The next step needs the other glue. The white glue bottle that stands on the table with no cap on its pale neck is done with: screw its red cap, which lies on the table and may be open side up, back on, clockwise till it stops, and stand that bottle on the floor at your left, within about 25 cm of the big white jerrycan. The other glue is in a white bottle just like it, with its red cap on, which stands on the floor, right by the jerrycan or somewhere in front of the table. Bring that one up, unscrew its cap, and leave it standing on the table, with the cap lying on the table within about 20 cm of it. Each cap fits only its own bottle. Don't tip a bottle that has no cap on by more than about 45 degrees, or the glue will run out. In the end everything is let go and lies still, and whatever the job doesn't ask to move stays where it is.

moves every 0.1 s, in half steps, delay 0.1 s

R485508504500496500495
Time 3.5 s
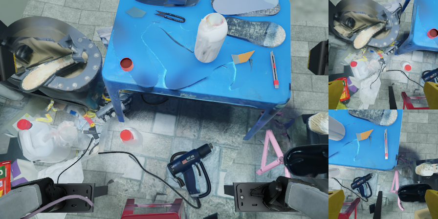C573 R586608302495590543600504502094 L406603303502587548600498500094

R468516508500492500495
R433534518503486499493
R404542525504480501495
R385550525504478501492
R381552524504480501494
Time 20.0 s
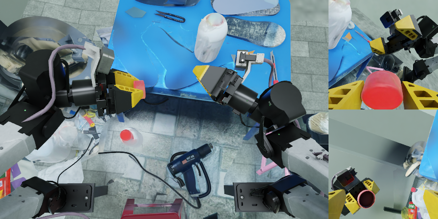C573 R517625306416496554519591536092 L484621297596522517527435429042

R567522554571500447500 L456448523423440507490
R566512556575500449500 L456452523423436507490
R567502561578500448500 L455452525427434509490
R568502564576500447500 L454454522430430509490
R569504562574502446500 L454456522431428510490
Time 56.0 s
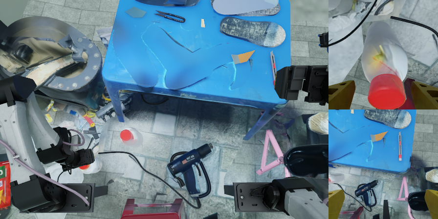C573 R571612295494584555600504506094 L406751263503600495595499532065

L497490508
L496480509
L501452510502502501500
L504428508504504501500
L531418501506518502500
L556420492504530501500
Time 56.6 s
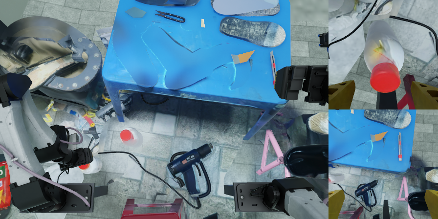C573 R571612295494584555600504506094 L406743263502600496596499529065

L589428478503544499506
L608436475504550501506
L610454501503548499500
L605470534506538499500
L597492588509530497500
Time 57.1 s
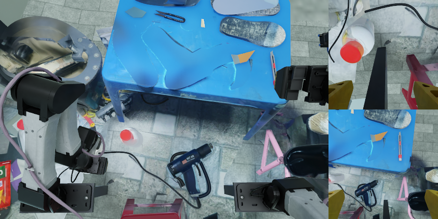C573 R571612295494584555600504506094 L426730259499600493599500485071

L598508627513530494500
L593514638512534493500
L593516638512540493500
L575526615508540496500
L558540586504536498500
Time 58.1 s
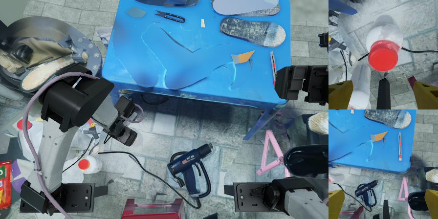C573 R571612295494584555600504506094 L451737291500600498588499452071

L499510504
L499510504
L499510504
L501508503
L499504504
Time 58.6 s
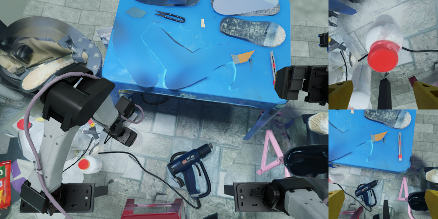C573 R571612295494584555600504506094 L452738291500600498587499451071

hold
hold
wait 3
L501510506
L503518509
L506530513
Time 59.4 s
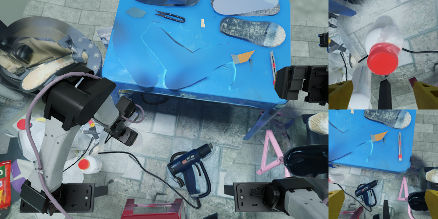C573 R571612295494584555600504506094 L452740292500600498587499451071

L506534513
L505532511
L501526506
L501522503
L499520502
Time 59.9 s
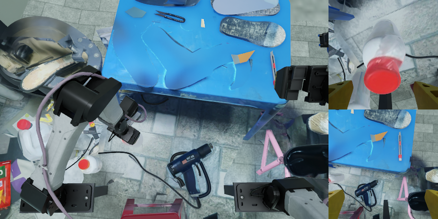C573 R571612295494584555600504506094 L453746294500600498587499450071

L498518499
L498514499
L498514499
L498514499
L498514499
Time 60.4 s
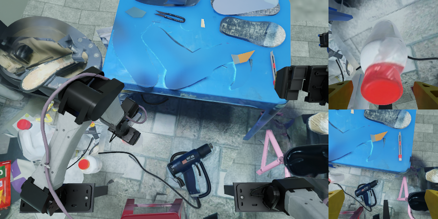C573 R571612295494584555600504506094 L453750294501600498587499450071

L498508499
hold
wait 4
L497500498
L496500495
L496500495
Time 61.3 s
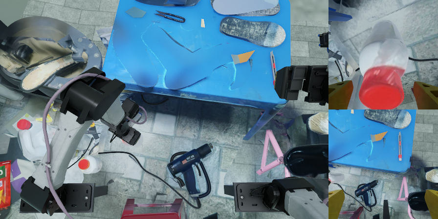C573 R571612295494584555600504506094 L453751294501600498587499450071

L494500494
L494500494
L494500494
L494500494497500501465
L494500494497500501465
L496500495499500502484
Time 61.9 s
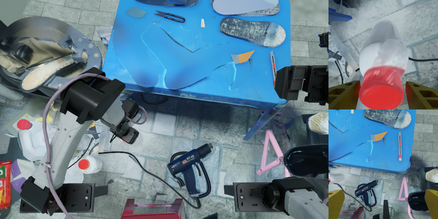C573 R571612295494584555600504506094 L453751294501600499587499450050

L496500495499500502489
L496500495499498502489
L498500496499500502489
L498490499
L499478497
L503448499
L502418497501504498490
R490502501503496499500 L513378494505518496490
R481502500507490500500 L531356504513534492490
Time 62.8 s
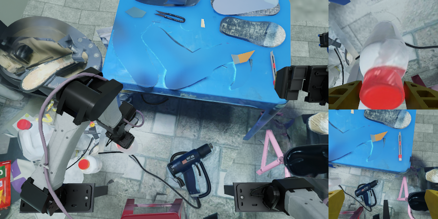C573 R571612295494583555600504506094 L449746286496600491586499450047

R448506499518474498500 L544342503519550486490
R421516496526460498500 L547342483516564487490
R400524489533450498500 L538342475512568489490
R393528487537446495500 L531344475512566489490
R389530486539444495500 L532338499517560485490
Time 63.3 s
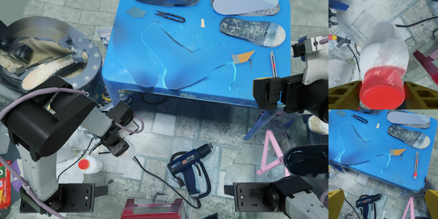C573 R555611295477570568595502531094 L450717278495600493567498426047

R391534488540446493500 L537332520521556483490
R392536489543448493500 L539328531522554481490
R392538489543448493500 L540326534522554481490
R391540488545450494500 L544322539526554479490
R386544487545448494500 L546318543529554478490
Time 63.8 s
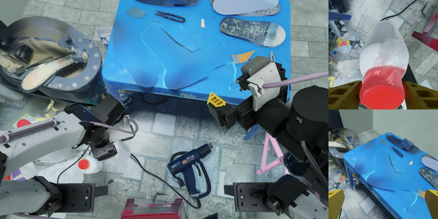C573 R529612294445540573576487564094 L450686274496600495540497408047

R382548482545448497500 L545312541529554478490
R379550480547446498500 L542312535528554480490
R386580484538452494500 L538310530529554481490
R395600488530458491500 L534308528529554481490
R420622495514470486500 L535314530532552480490
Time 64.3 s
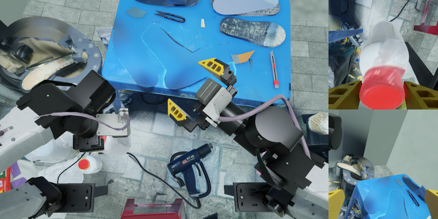C573 R505615294422507562556464575094 L454654277500600500511500401047

R439628498504480486500 L537322532532550480490
R463602497498488489500 L546352547535546480490
R480580494495492489500 L556382561535540480490
R492544490497496493500 L563416575534536482490
R495528489498496496500 L563430578534532484490
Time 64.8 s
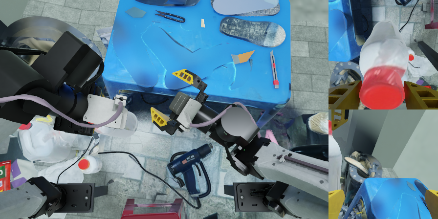C573 R495632296416507554547458578094 L461628284509599512485513402047

R498524489 L564430581535530483490
R499522490496498495500 L565424579537528481490
R499524490496498495500 L552428563531524482490
R499522490496498495500 L540432548528518483490
R500518493 L526440529523512484490
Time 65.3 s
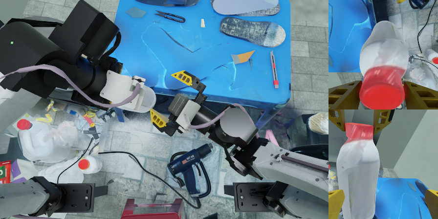C573 R495633295416507553546457578094 L471624297516596522469526408047

R499512497 L520442520520508484490
R499508497 L516444515517504485490
R500506500 L514444514515502484490
L516444513515502484490
L516444513515502484490
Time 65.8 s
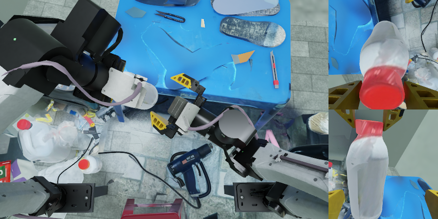C573 R495635294416509553545457579094 L472623299517596523466528410047

L513450509514502486490
L509466504509500489490
L503478499504500493490
L499484497503500495490
L498486496
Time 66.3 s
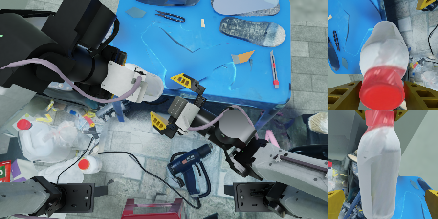C573 R495635294416509553545457579094 L475618301522593528467534412047

L498488496
L498490496
L498496499
hold
hold
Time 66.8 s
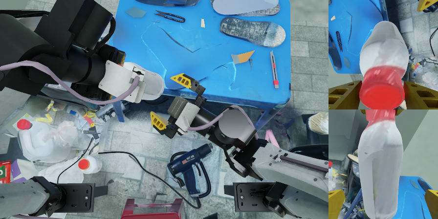C573 R495635294416509553544458579094 L474616300524593529467536413047

hold
R489504505499500502500
R479510510
R460514521497500505500
R442506529498500511500
R435496541499500512500
R439492541498502511500
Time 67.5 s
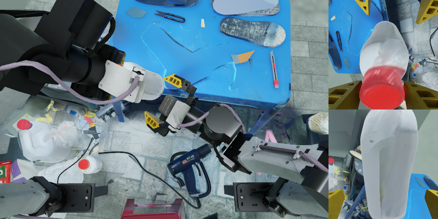C573 R489642297415513551543459581094 L474616300524593529467536413047

R457482532499502512500
R463476526502502511500
R465478525502502511500
R465480525502502511500
R468480522502502508500
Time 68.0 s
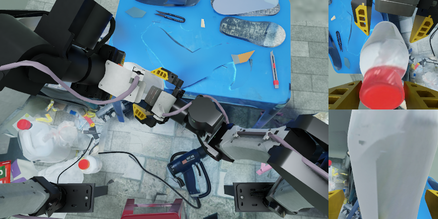C573 R481644303415513552543460581094 L474616300524593529467536413047

R473480518502500508500
R475478517502500508500
R476484515500500507500
R476484515500500507500
R476486515500500507500
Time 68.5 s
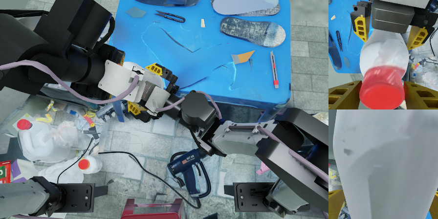C573 R478644306415511552544460580094 L474616300524593529467536412047

R479486510500500507500
R484486506500500507500
R488482504500500507500
R489482502500500507500
R489482502500500507500
R489482502500500507500
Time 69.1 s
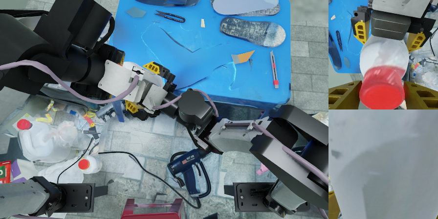C573 R476645307415511552544460580094 L474616300524593529467536412047

R491484503
R493490503
R499494502
hold
hold
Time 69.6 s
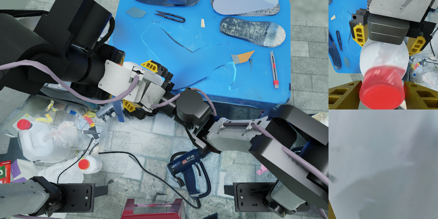C573 R475643307415510552545461581094 L474616300524593529467536412047

hold
hold
R500500500500500500464
R500500500500500500464
R498500499500498500477
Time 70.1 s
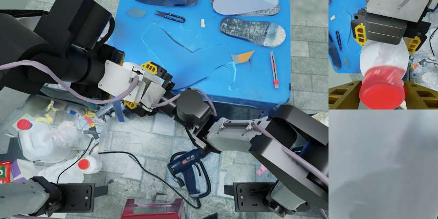C573 R475643308416509553546461580080 L474616300524593529467535412047

R498500499500498500480
R498500499500498500481
R498500499500498500481
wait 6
L500500500492468490490
L500500500483436479490
L499498502475408469490
L499498502472392462490
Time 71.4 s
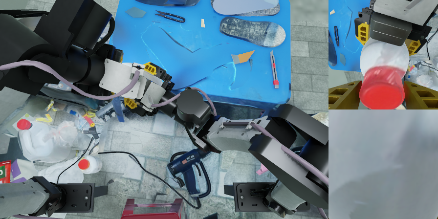C573 R475643308415509552545462581078 L474616300524593528482533407047

L499498502470386461490
L500498500469386460490
R503498502 L498498499469384460490
L499498497467384459490
L499498497467386459490
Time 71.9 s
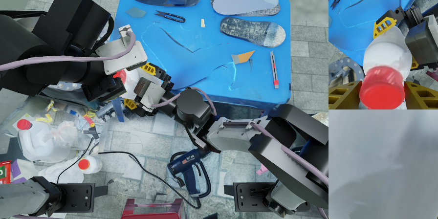C573 R475643307414509551544462581078 L472616302524592530550515415047

L501496496467388459490
L502496494465388458490
L503498492465388458490
R501492498 L503506495462388460490
R501486498 L501512498459388464490
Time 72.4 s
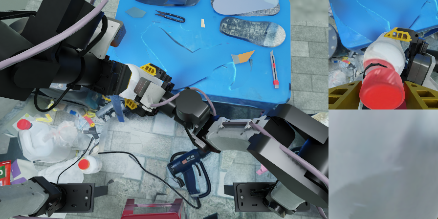C573 R475645308415511552545462581078 L470613301527590534593484467047

R499486497 L498510496468420476490
R499486497 L494508494476452489490
R499488497 L493506493483476501490
R501490498 L491502492488488504490
R501492498 L493510496490494508490
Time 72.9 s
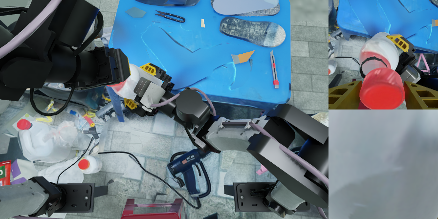C573 R475644308415510552545462581078 L469611300529589534594467507047

R501494498 L495520497489496509490
R501494498 L496524499489498509490
R501494498 L496524499489498509490
R500494500 L496524499491500511490
R500492500 L496524499491500511490
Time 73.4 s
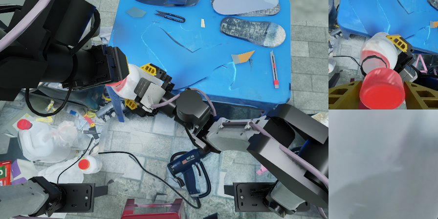C573 R475644308415510552545462581078 L468609299529589534594466509047

R500492500 L499524504492500509490
R500492500 L501522506493500507490
R500492500 L502516504495500504490
R500492500 L500508500
R500492500
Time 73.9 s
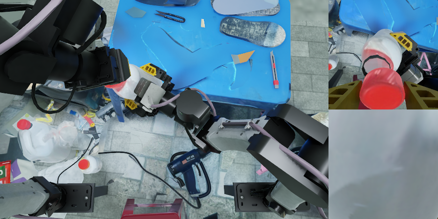C573 R475644308415510552545462581078 L468612299526592531595469511047

R500494500
hold
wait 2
L489496498
L482490495
R501498503 L467484495499500502490
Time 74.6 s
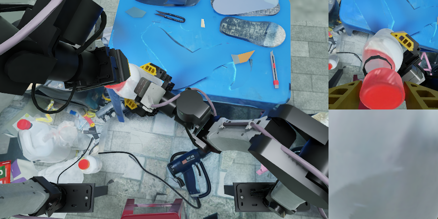C573 R475643308415510552545462581078 L468612299526592530595470511047

R502498504 L456478502500498500490
R513500520495504504490 L458504527496492502490
R526498537490508508490 L466532547493488503490
R541498561483512515490 L478576569484484509490
R557498584477516521490 L486616587477482513490
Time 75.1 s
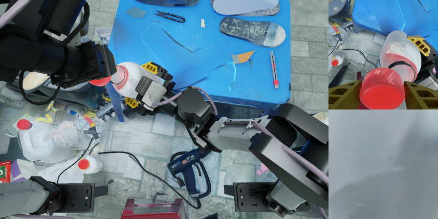C573 R477643309416509553546463581078 L460614303521594528595474519048

R562498594473518523490 L486642589470478516490
R553494590472514527490 L486650589467476517490
R547498589470512528490 L488642588471474515490
R548504594468512527490 L490628594477472513490
R546520590467512524490 L504612603483474511490
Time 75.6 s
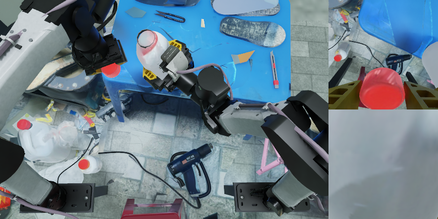C573 R491640327423505564562481576078 L459644320508599508593490535048

R542534585467512521490 L511606606488476511490
R526552563473506516490 L512600587492480509490
R513562545478502512490 L509596566493482507490
R502566526486500507490 L501578542497486505490
R498564518489498505490 L494566527501490503490
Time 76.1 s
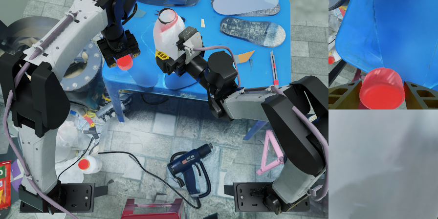C573 R499644339428506569569498572078 L463667336502600498589499546048

R497554515492498504490 L491550518503492502490
R498552513492500502490 L485546504499494504490
R500544514490500501490 L482540498496494507490
R500538514493500500490 L484534499497496505490
R500532514493500500490 L484528502497496505490
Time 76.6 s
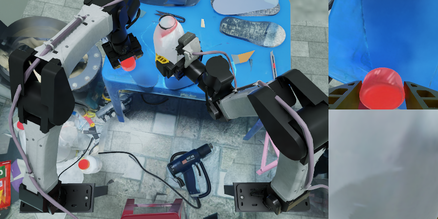C573 R498650339427505569569500573078 L464673338503600500588498548048

R500530514493500500490 L484524499497496505490
R503528514493500500490 L484522499497496505490
R503528514493500500490 L484522499497496505490
R502528516493502500490 L484520499497496505490
R501522513494502501490 L486518500497496505490
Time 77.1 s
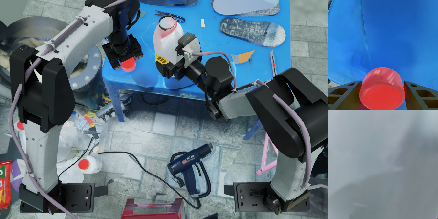C573 R498652339427506568568500573078 L463675338502600499588498548048

R502510508 L490512501
R502508504 L496506499
R503508502
R502508501
R502508501
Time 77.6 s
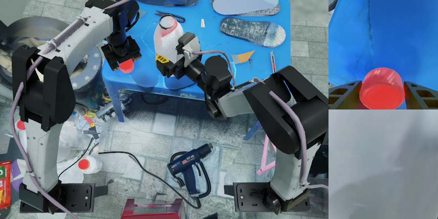C573 R498652341428506569569502573078 L462677338500600498587501549047

R500508500
R501508498
R501508498
R501508498
R501508498
R501508498
R501508498
R501508498
R501506498
R501506498
R501506498
R501506498
R501506498
R501506498
R501506498498500499517 L502498501501500498521
R501506498498500499517 L502498501501500498521
R501506498498500499512 L500498500500500500513
R501506498
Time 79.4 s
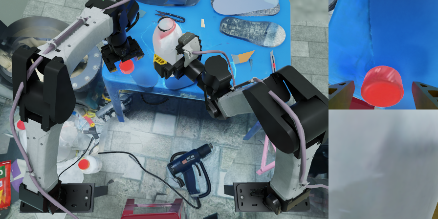C573 R498652341427506568568502573093 L462677338500600498587501549067

R501506498
R501506498
R508504491 L502486501
R514504486 L502476501
R532504466 L501448503
R544496452 L500424507
R547480447 L491408503508500496500
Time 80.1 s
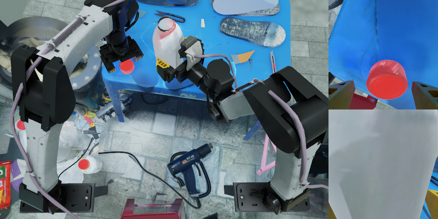C573 R501656338428508569569503572093 L461674336499600495587504549067

R545460450 L482402498511500495500
R535452454508496503500 L476396493511500495500
R538436446508496503500 L463376487513502494500
R545422439506496502500 L452366478513502494500
R539418444506496502500 L459382482514504493500
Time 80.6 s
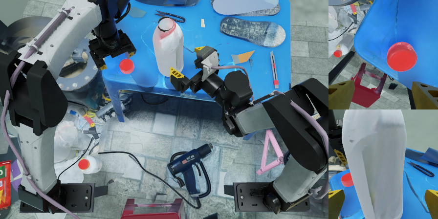C573 R511651328429509570570503571093 L456661332498600493586505551067

R530426455508494503500 L467406488513504494500
R514460468504494501500 L483444493509506497500
R505484477 L492468497507506497500
R501496484 L497474501507504497500
R500496486 L497474501507504497500
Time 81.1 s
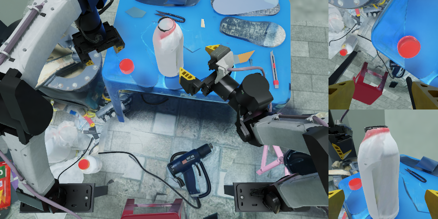C573 R516641323429507570570503571093 L451650330500600496586502551067

R500494486 L497474501507502497500
R499492487 L497474501507502497500
R499492490 L497474501507502497500
R499496494 L497480501
L497488501
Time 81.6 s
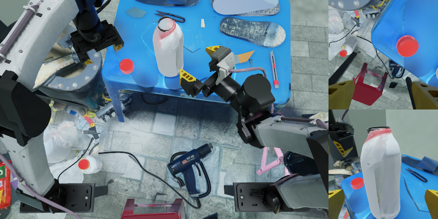C573 R516640322428506569569503572093 L451648330500600498587500550067

hold
hold
hold
hold
hold
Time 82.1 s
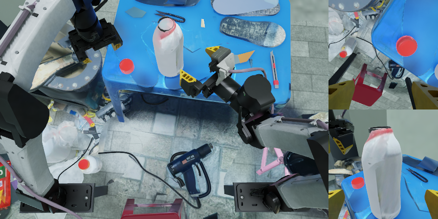C573 R516641322427507569569502573093 L451647330501600499587500549067

hold
hold
hold
hold
hold
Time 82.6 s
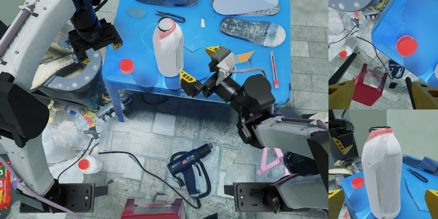C573 R516641322427507569569502573093 L451647330501600499587500549067

hold
hold
hold
hold
hold
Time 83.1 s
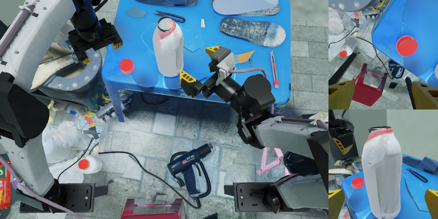C573 R516641322427507569569502573093 L451647330501600499587500549067

done
